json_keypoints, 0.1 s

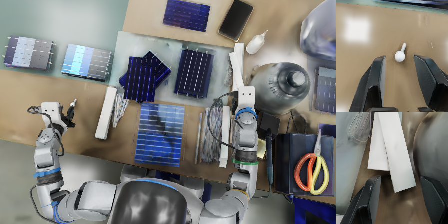R 367 -231 16, 69 -4 -72, 15 -97 20, 44. L 210 369 50, 74 14 -66, 19 -98 0, 32. Camera 141 1 864, 15 3 -99, 19 -98 0
{"right": {"points": [283.7, -226.0, 102.0, 361.9, -200.0, 9.0, 371.8, -262.3, 22.1]}, "left": {"points": [122.0, 351.7, 129.6, 215.3, 343.2, 50.3, 205.4, 394.2, 50.1]}}

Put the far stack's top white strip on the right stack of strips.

{"right": {"points": [284.8, -224.2, 101.8, 363.1, -198.4, 8.9, 373.1, -260.5, 22.3]}, "left": {"points": [122.1, 351.6, 129.6, 215.4, 342.7, 50.2, 205.4, 394.5, 50.1]}}
